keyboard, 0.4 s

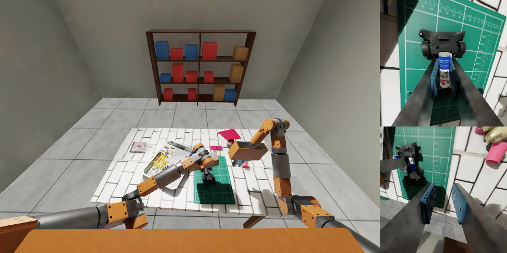R 252 612 390, -20 98 1, 97 20 11, 24. L 92 702 416, 20 95 23, 97 -23 12, 13. Base. Camera 753, 0 66 75, 100 0 0

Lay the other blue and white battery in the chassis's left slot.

R> x1 L> d1 f5 x6
